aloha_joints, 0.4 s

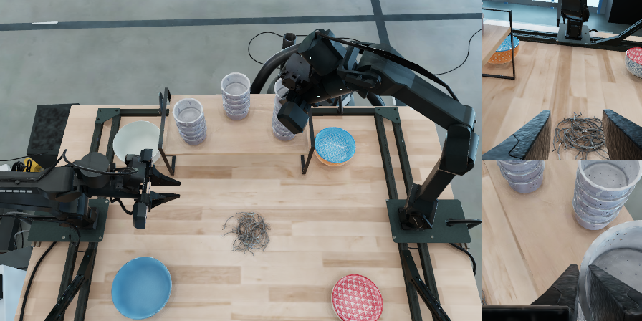R joints -24 99 117 -70 2 0, 186 -84 345, 29 56 -77, 90 -44 1, 5. L joints 6 34 17 3 4 -5, 16 175 220, 2 -96 -26, -99 -5 11, 29. Camera -298 4 1022, 44 2 -90, 0 -100 -2
[0.098, 0.586, 0.298, 0.044, 0.073, -0.089, 0.37, -0.427, 1.722, 2.045, -1.215, 0.033, 0.000, 0.07]

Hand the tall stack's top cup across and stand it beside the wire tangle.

[0.151, 1.262, 1.067, -0.466, 0.069, 0.023, 0.35, -0.222, 1.702, 1.966, -1.160, 0.017, -0.017, 0.00]
